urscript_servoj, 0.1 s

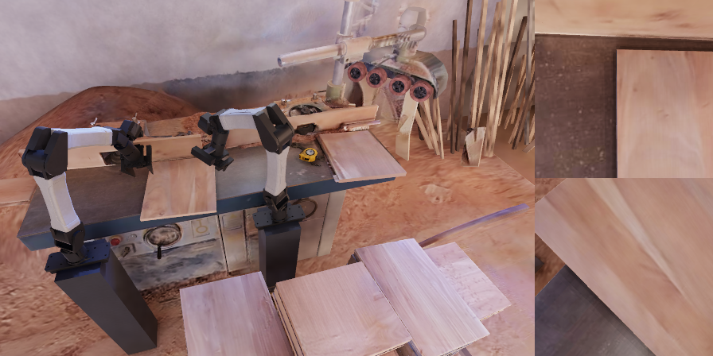R joints 37 89 66 -55 -15 -97, 259 -166 108, 2 33 -94, 70 67 25, 73. L joints -33 104 73 -35 -6 -27, 325 146 68, 40 -14 -91, -11 -99 10, 73. Camera -708 -130 927, 70 -18 -69, -25 -97 0
servoj([0.6429, 1.5456, 1.1568, -0.9583, -0.2549, -1.6951]) # right
rq_move(4) # right
servoj([-0.5717, 1.8138, 1.2791, -0.6149, -0.0968, -0.4693]) # left
rq_move(2) # left

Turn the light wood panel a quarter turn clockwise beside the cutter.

servoj([0.7235, 1.6572, 1.1887, -1.0376, -0.1870, -1.8587]) # right
servoj([-0.5810, 1.8681, 1.2301, -0.5710, -0.0873, -0.4830]) # left
